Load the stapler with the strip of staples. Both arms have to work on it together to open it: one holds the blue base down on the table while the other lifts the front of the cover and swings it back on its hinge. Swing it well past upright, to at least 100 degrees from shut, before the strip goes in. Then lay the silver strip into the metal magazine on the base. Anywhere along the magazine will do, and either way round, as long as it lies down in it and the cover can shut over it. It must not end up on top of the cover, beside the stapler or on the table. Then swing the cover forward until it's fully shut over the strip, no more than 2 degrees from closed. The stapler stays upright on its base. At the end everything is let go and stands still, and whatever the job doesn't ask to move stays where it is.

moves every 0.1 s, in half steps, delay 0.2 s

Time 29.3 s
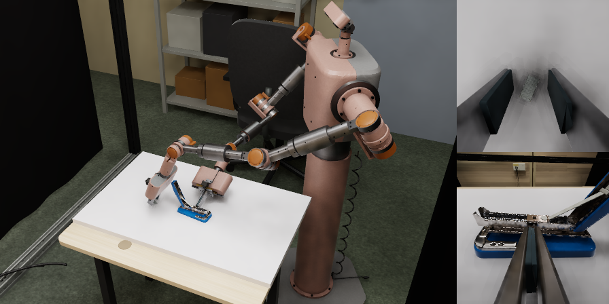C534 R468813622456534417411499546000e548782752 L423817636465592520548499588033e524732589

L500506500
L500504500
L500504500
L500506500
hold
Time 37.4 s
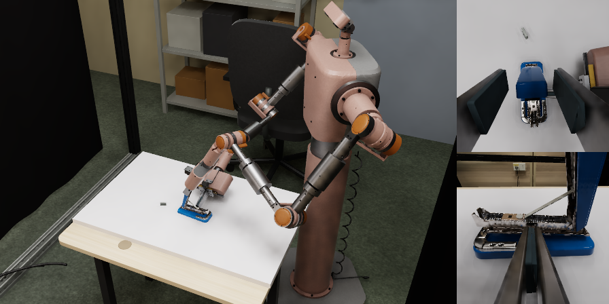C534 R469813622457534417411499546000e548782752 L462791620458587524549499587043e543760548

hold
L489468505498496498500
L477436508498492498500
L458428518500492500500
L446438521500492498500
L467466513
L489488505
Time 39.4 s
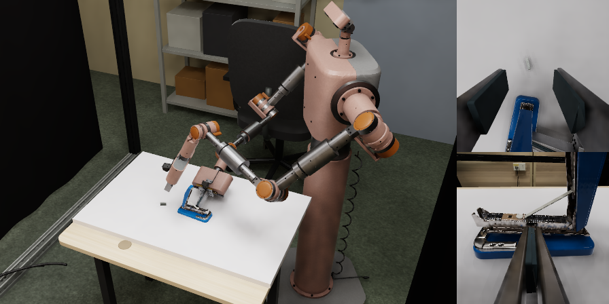C534 R469813622457534417411499546000e548782752 L441796630461591514526496596043e530747566

L470558497496484498500e490482543
L476542496496486500500e493486531
L486524497496492500500e496490522
L494508499e497496508
hold
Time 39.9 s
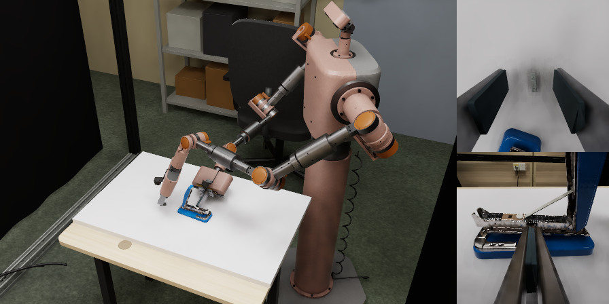C534 R469813622457534417411499546000e548782752 L433811630462592505512499599043e527742577

hold
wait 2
L498502498500500500495
L498504496500498500495
L499506494
L498506496e507516509
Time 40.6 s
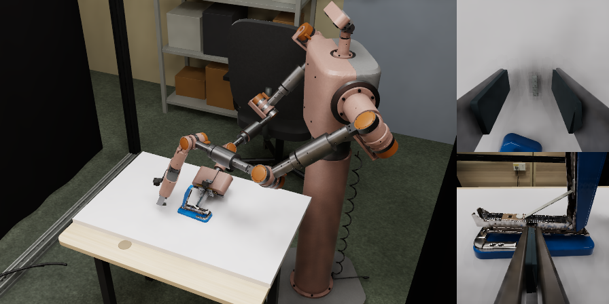C534 R469813622457534417411499546000e548782752 L432812630462592504510500599040e527742578

L498504496500498500500e509516509
L502506498
L500506498500498500500
L498504496
L498502496
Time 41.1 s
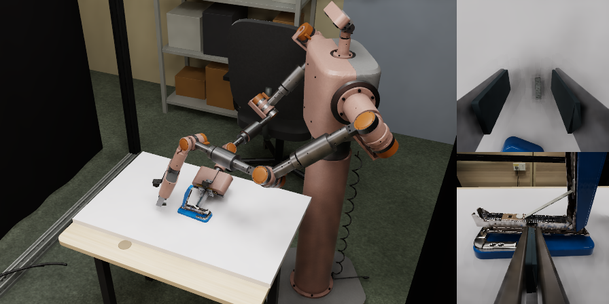C534 R469813622457534417411499546000e548782752 L431813629462592504509500600039e527743579

L500504500
L500504500
L500504500
L500506500
L500506500
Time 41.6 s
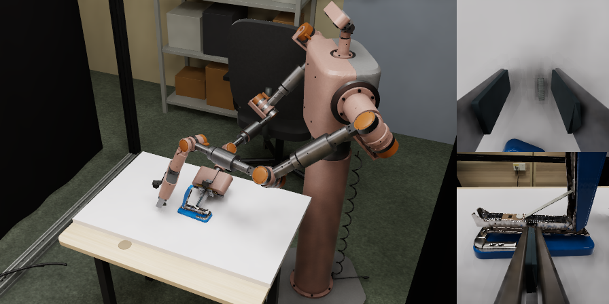C534 R469813622457534417411499546000e548782752 L431814629462592503508500600039e528743579

L500506500
L500504500
L500504500
hold
hold
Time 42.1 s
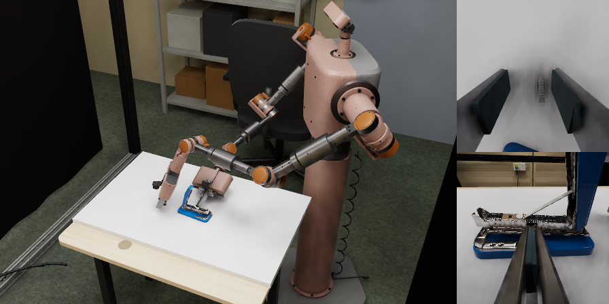C534 R469813622457534417411499546000e548782752 L431815629462592503508500600039e528744580

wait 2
L500500498500498500495
L500500496500498500495
L500500496500500500494
L500500496500500500494
L500500498500500500494
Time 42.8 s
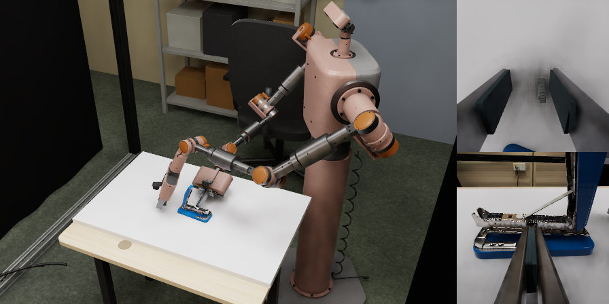C534 R469813622457534417411499546000e548782752 L431815629462592503508500600036e528744580

L500500498500500500494
L500500498500500500494
L500500500500500500494
L500500500500500500494
L500500500500500500494
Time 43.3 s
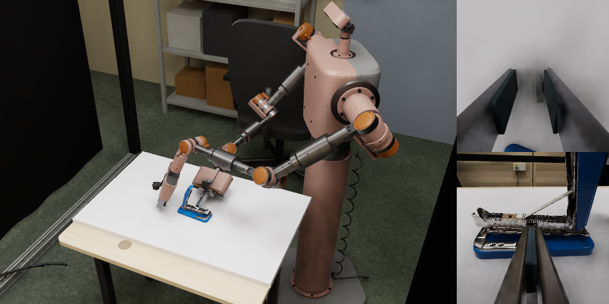C534 R469813622457534417411499546000e548782752 L431815628461592503508500600024e528744579

L500500500500500500494
L500500500500500500494
L500500500500500500494
hold
hold
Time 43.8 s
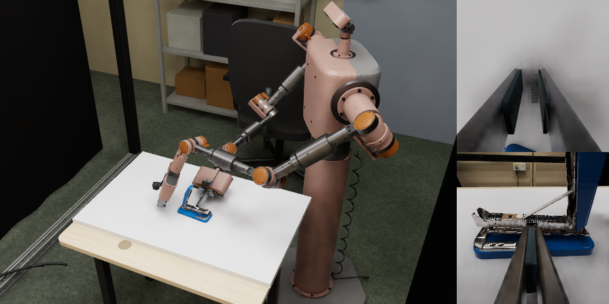C534 R469813622457534417411499546000e548782752 L431815628461592503508500600015e528744579

hold
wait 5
L500500500500500500494
L500500500500500500494
hold
hold
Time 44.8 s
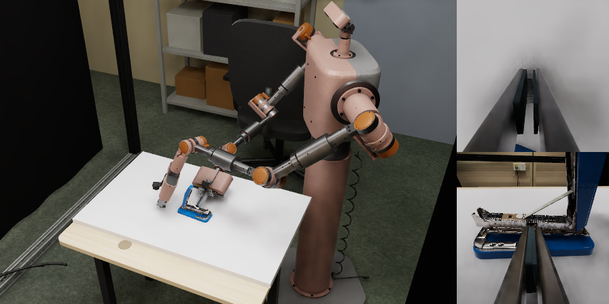C534 R469813622457534417411499546000e548782752 L431815628461592503508500600005e528744579

hold
L501494494510502499500
L503488488520504498500
L504488478522502498500
L507494473522502498500
L507494473522504498500
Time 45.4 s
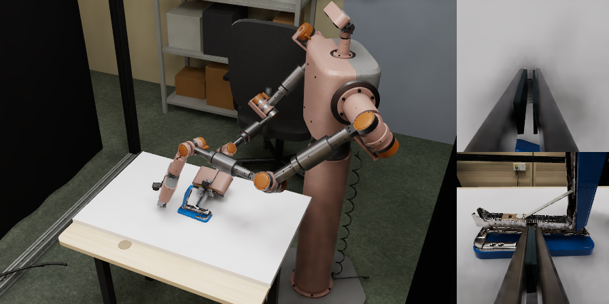C534 R469813622457534417411499546000e548782752 L432814627463592512510491599005e529746574

L504496476514502497500
L504498478512500497500
L506498474516502498500
L509498473516502498500e513506449
L507500471516502498500e513504451
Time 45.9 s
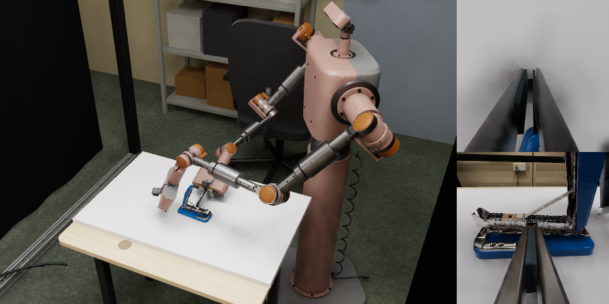C534 R469813622457534417411499546000e548782752 L434812622465589528512474596005e532750562

L506500476512502499500
L506498478512500499500
L506498476514502497500
L506500474514502497500
L506500476512500497500
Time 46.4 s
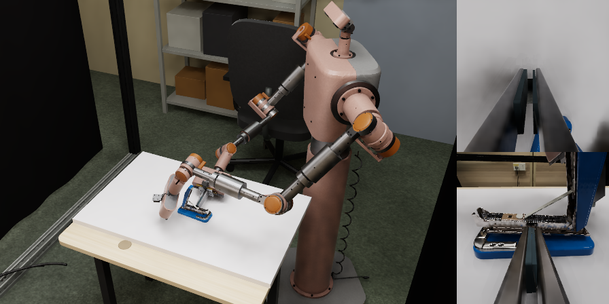C534 R469813622457534417411499546000e548782752 L436812615468585541514462591005e535752553

L506500478512500497500
L501500486508500499500
L501500486508500499500
L503500486510502499500
L504500484510500497500
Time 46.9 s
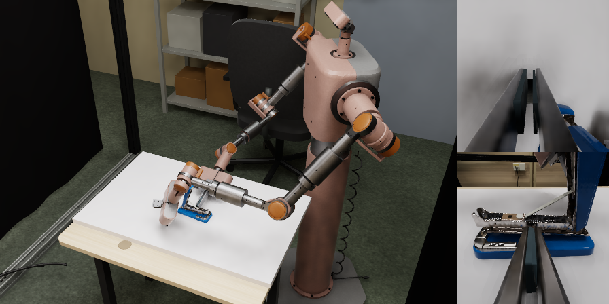C534 R469813622457534417411499546000e548782752 L437812611470581550515452587005e538753548

L503500486508500497500
L503500488508502499500
L503500488506502499500
L503500488506500499500
L503500492506500499500
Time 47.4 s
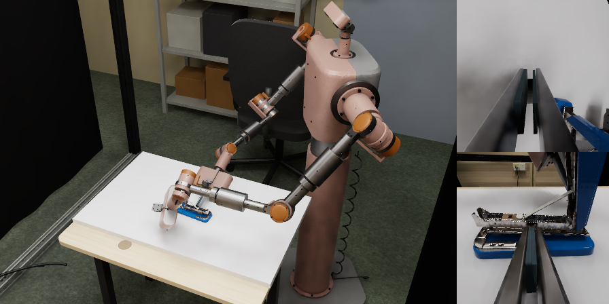C534 R469813622457534417411499546000e548782752 L438811608471577557516446582005e539753546

L501500492
L501500494504500498500
L500500496
L501500494504500498500
L501500494506502499500
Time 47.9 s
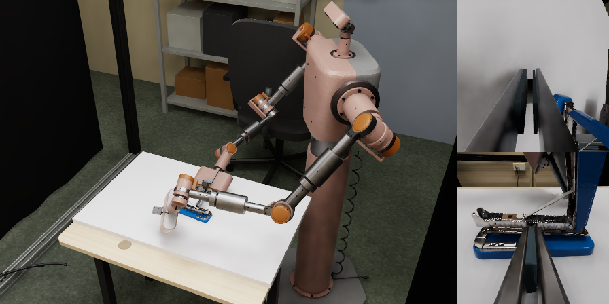C534 R469813622457534417411499546000e548782752 L438812606473575560516442580005e539753545

L503502494506500499500
L501500494506500499500
L500500496
L500500496504500498500
L502500496
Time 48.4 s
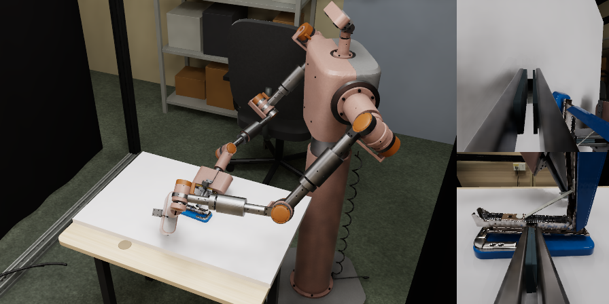C534 R469813622457534417411499546000e548782752 L439812605474572564516438576005e539753545

L501500494504500498500
L501500494506500499500
L501500494
L500500496504500498500
L502500496506502499500
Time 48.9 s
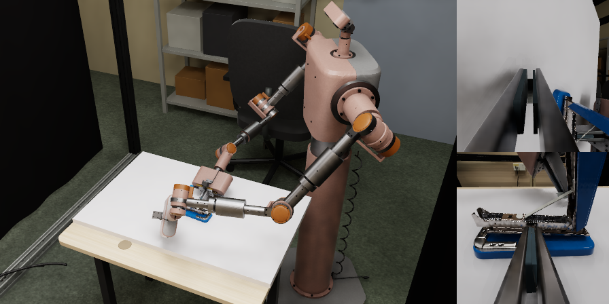C534 R469813622457534417411499546000e548782752 L439812604475570567515435574005e539753545

hold
hold
hold
hold
hold
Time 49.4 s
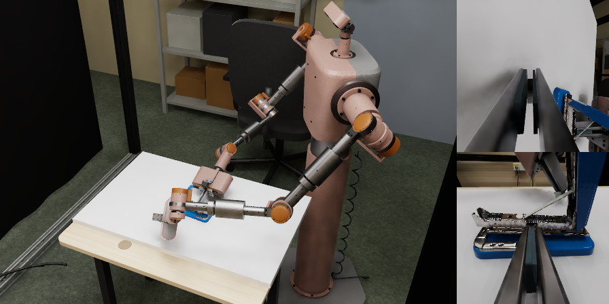C534 R469813622457534417411499546000e548782752 L440813602476568569515433572005e539752545

L500502500
L500504500
L500506500
L500506500
L500504500
L500504500
L500506500
L500506500
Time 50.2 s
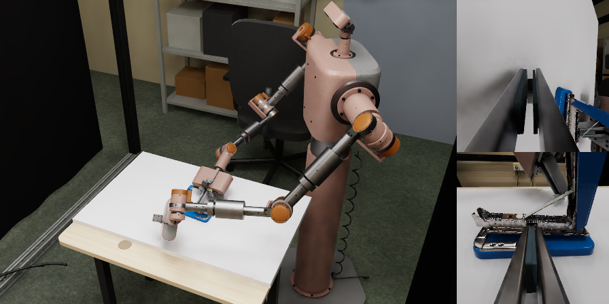C534 R469813622457534417411499546000e548782752 L440814602476569569515433572005e539753545

L500504500
L500504500
L500506502
L500506502
L500506500
